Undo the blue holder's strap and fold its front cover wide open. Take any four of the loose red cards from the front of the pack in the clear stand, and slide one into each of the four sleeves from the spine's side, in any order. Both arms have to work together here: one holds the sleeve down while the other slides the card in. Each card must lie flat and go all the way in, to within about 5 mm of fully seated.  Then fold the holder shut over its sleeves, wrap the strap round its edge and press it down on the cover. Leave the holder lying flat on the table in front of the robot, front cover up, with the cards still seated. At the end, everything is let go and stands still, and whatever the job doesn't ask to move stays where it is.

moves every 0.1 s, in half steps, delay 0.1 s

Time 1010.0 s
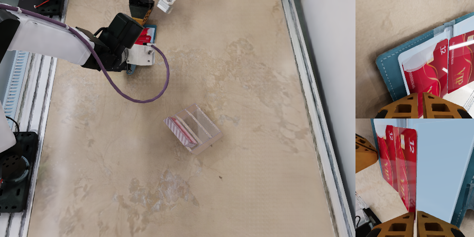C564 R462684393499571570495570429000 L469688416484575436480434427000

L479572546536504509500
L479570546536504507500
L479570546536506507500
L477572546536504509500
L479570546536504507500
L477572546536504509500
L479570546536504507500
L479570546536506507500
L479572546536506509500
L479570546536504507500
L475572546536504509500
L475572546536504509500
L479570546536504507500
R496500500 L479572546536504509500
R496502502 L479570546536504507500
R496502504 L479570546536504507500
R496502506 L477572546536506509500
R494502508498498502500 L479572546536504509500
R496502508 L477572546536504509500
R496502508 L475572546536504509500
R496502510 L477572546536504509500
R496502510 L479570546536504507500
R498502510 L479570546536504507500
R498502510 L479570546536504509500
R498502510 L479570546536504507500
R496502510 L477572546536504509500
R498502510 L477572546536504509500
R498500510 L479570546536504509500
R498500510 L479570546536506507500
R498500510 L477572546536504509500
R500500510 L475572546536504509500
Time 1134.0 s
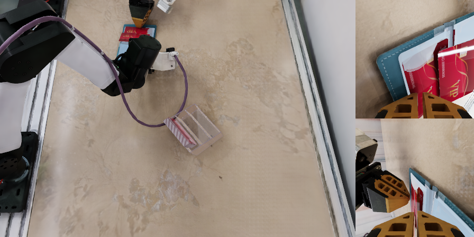C564 R479683398509541591497591459000 L469688416484575436480434427000

R500498492 L479570546536504509500
L477570546536504509500
L477572546536504509500
L475572546536504509500
R500500498 L477572546536504509500
R500500496 L479570546536504509500
R500500494 L479570546536504509500
R502500494 L477572546536504509500
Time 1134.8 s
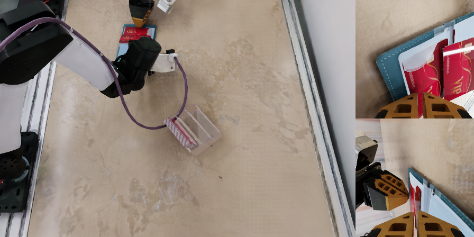C564 R479682397510542590496591459000 L469688416484575436480434427000

R502498492 L475572546536504509500
R502498494 L475572546536504509500
R500500494 L477570546536504509500
L479570546536504509500
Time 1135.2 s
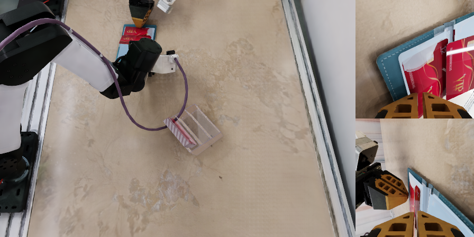C564 R480682396510542590496591458000 L469688416484575436480434427000

L479570546536504509500
L477572546536504509500
L475572546536504509500
L475572546536504509500
L477570546536504509500
L479570546536504509500
L479570546536504509500
R500500496 L477572546536504509500
R500500496 L475572546536504509500
R500500494 L475572546536504509500
L477572546536504509500
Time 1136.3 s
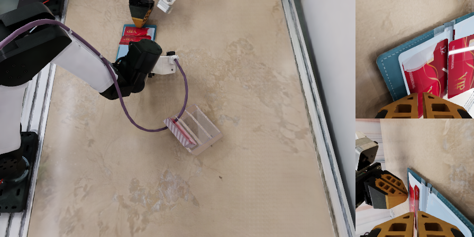C564 R480682395510542590497591458000 L469688416484575436480434427000

L479570546536504509500
L479570546536504509500
L477572546536504509500
L475572546536504509500
L475572546536504509500
L479570546536504509500
L477570546536504509500
L477572546536504509500
R500500498 L475572546536504509500
L477570546536504509500
L479570546536504509500
L479570546536504509500
L477572546536504509500
L475572546536504509500
L475572546536504509500
L477572546536504509500
L477570546536504509500
L479570546536504509500
R502496502 L479570546536504509500
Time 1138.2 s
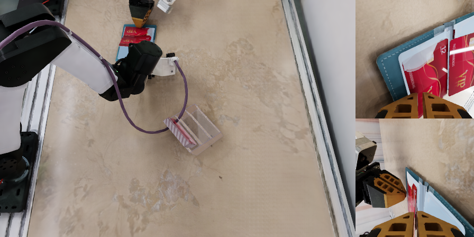C564 R480682394510542590496591458000 L469688416484575436480434427000

R502496502 L477572546536504509500
R502496502 L475572546536504509500
R502496502 L475572546536504509500
R502496502 L477570546536504509500
R502496502 L479570546536504509500
R502496502 L479570546536504509500
R502496502 L477572546536504509500
R502496502 L475572546536504509500
R502498502 L475572546536504509500
R502498502 L477570546536504509500
R502496502 L479570546536504509500
R502496502 L479570546536504509500
R502498502 L477572546536504509500
R502498502 L475572546536504509500
R502496502 L475572546536504509500
R502498502 L477570546536504509500
R502498502 L479570546536504509500
R500498504 L479570546536504509500
R498500504 L477572546536504509500
R498500504 L475572546536504509500
R496500504502498500500 L475572546536504509500
R496500508 L477572546536504509500
R496502510 L479570546536504509500
R496502512 L479570546536504509500
R496502514 L477570546536504509500
R498502516 L475572546536504509500
R500502516502500500500 L475572546536504509500
R500502516 L477572546536504509500
R500502516 L479570546536504509500
R498502516 L479570546536504509500
R498500516 L477572546536504509500
R498500516 L475572546536504509500
R498502516 L475572546536504509500
R498500516 L477570546536504509500
R498500516 L479570546536504509500
R498502516 L479570546536504509500
R498500516 L477572546536504509500
R498500516 L475572546536504509500
R498502516 L475572546536504509500
R498500516 L477570546536504509500
R498500516 L479570546536504509500
R498502516 L479570546536504509500
R498502516 L477572546536504509500
R498502516 L475572546536504509500
R498502516 L475572546536504509500
R498502516 L477572546536504509500
R498500514 L477570546536504509500
R500502514 L479570546536504509500
R504500510 L479570546536504509500
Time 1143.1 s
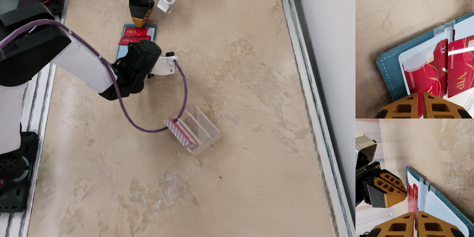C564 R479682395510542590496591458000 L469688416484575436480434427000

R502500510 L477572546536504509500
R502500510 L475572546536504509500
R502500508 L475572546536504509500
R502502510 L477570546536504509500
R504502510 L479570546536504509500
R504502510 L479570546536504509500
R504502512 L477572546536504509500
R502504512 L475572546536504509500
R502504512 L475572546536504509500
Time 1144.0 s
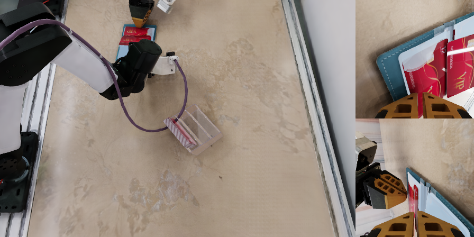C564 R480682395510542590496591458000 L469688416484575436480434427000

R502504510 L477570546536504509500
R502504510 L479570546536504509500
R502504510 L479570546536504509500
R502504510 L477572546536504509500
R502504510 L475572546536504509500
R500504508 L475572546536504509500
R500502504 L477572546536504509500
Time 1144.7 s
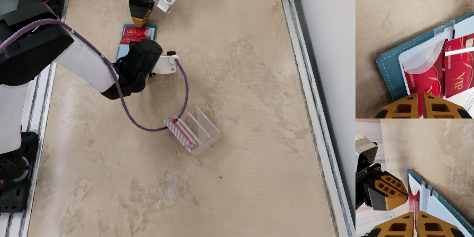C564 R480682396510541591496591459000 L469688416484575436480434427000

L479570546536504509500
L477570544536504509500
R498504502 L477572546536504509500
R498504504498502500500 L477572546536504509500
R498504506 L477572546536504509500
R498504506 L477570546536504509500
R498504508 L477572546536504509500
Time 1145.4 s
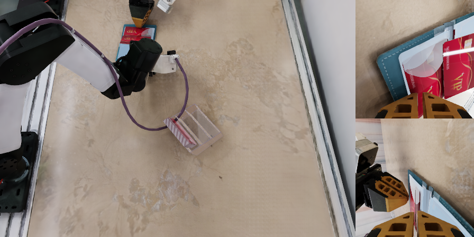C564 R480682397511541591496591459000 L469688416484575436480434427000

R498504506 L479570544536506509500
R498504508500502500500 L477572544536504509500
R498504508 L475572546536504509500
R498504506 L475572546536504509500
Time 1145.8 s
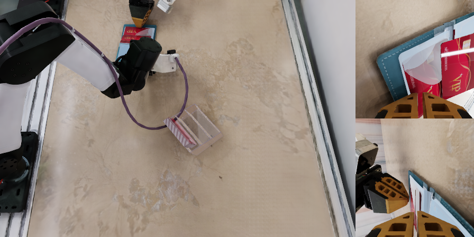C564 R480683397511541591496591459000 L469688416484575436480434427000

R498504504 L477572546536504509500
R496504502 L477572544536504509500
R498504502 L477572546536504509500
R496504502 L477572544536504509500
R496504502 L477572544536504509500
R496504502 L477572546536504509500
R496504502 L477572546536504509500
R496504500 L477572546536504509500
R498504500 L479570544536504509500
